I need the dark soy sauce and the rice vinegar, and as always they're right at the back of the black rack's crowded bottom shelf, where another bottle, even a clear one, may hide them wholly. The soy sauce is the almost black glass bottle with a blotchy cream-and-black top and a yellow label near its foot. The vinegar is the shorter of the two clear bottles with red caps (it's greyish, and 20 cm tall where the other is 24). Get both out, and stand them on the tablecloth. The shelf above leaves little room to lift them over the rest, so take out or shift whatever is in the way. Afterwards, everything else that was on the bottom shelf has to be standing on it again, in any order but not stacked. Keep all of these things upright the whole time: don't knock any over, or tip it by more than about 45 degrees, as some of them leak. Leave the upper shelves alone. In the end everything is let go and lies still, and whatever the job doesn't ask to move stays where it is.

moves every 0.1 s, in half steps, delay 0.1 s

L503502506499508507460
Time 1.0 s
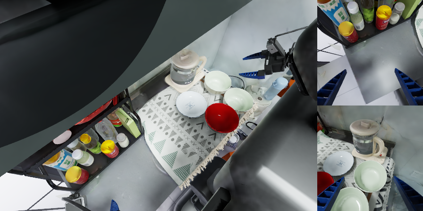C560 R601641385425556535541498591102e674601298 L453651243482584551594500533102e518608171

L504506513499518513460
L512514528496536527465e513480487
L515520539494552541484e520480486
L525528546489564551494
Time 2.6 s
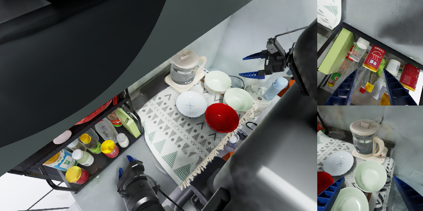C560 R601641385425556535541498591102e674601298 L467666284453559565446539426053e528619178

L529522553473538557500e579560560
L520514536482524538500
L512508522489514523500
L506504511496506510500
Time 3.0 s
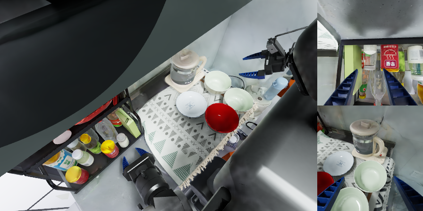C560 R601641385425556535541498591102e674601298 L472670294449553567421502439053e538628186

L501502504e513506510
hold
hold
hold
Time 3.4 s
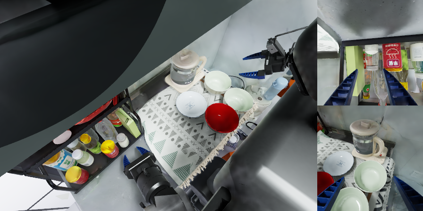C560 R601641385425556535541498591102e674601298 L472670295448552568420499440053e540629189

hold
L493502507500500500493
L488504516500500500493
L471504539
L457506556e478548568
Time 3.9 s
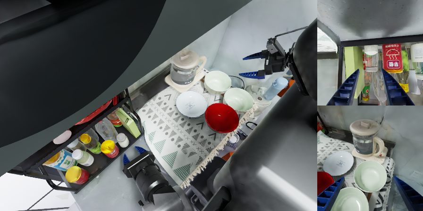C560 R601641385425556535541498591102e674601298 L470671297448553568420499440046e538631191

L450500566e479548580
L450500563501496499500
L464498546
L476496530
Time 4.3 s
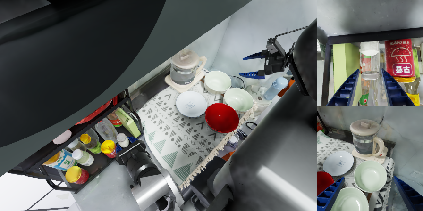C560 R601641385425556535541498591102e674601298 L462673307448553567420499439046e534639203

L487498513
L496496507
L499498501
hold
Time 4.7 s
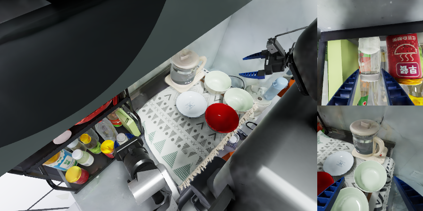C560 R601641385425556535541498591102e674601298 L459672311448553567421499439046e531641207

hold
L500498500501500501480
L500498500501500501480
L500500500500500500489
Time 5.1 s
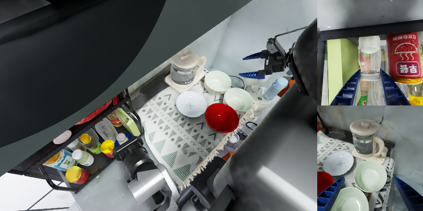C560 R601641385425556535541498591102e674601298 L459672311448552567421499439038e531641207

L500500500500500500489
L500494500500500500489
L500486500
L500478500
L499472504
